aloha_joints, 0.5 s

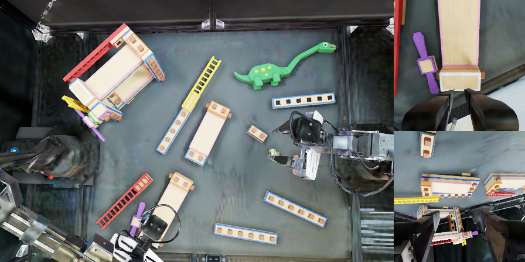R joints -8 -36 53 5 24 8, 30 -149 191, 6 74 -66, -95 24 18, 56. L joints -40 8 15 0 68 -102, -245 190 102, 2 1 -100, -50 -87 -2, 11. Camera -6 5 862, 10 6 -99, 0 -100 -6
[-0.701, 0.139, 0.255, -0.002, 1.187, -1.772, 0.19, -0.142, -0.624, 0.920, 0.088, 0.416, 0.141, 0.92]

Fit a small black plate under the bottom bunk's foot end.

[-0.702, 0.137, 0.255, -0.002, 1.187, -1.773, 0.20, -0.187, -0.450, 0.790, 0.066, 0.741, 0.249, 0.91]
